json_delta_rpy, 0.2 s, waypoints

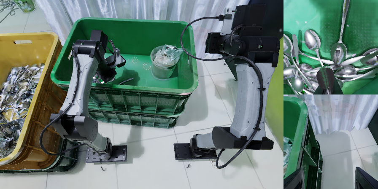R 330 -253 522, 78 -6 -62, -8 -100 0, 59. L 308 189 356, 26 -4 -96, -75 -64 -18, 6. Camera -120 33 941, 48 0 -87, -3 -100 -2

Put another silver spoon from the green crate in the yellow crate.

{"right": {"position": {"x": 0.1, "y": 0.0, "z": 0.0}, "grip": 0.61}, "left": {"position": {"x": -2.3, "y": 0.7, "z": 13.6}, "rotation": {"roll": -0.3, "pitch": -2.6, "yaw": 0.5}, "grip": 0.00}}
